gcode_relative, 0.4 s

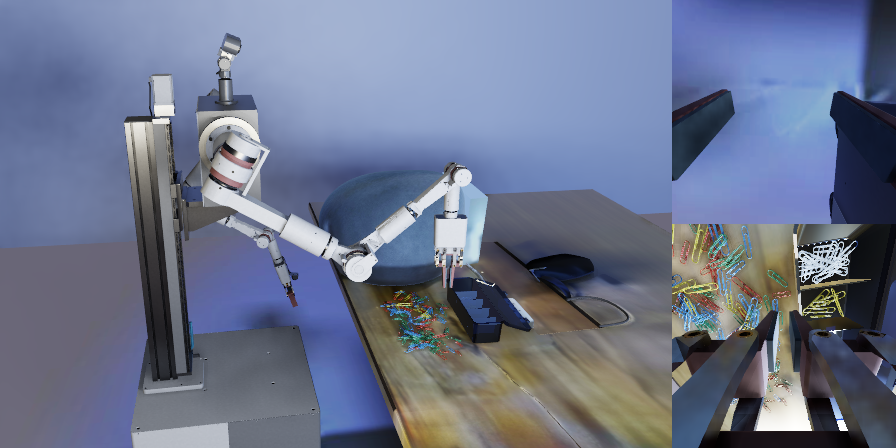R 629 -365 91, 0 -4 -100, 98 -20 1, 10. L 284 431 -336, 30 0 -95, 1 -100 0, 78. Base. Camera 28 -1959 873, 17 92 -34, 98 -18 0

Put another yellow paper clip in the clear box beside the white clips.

T1 G91 G1 X-22.2 Y4.6 Z-6.7 A-0.8 B-0.1 C1.3 S3.7
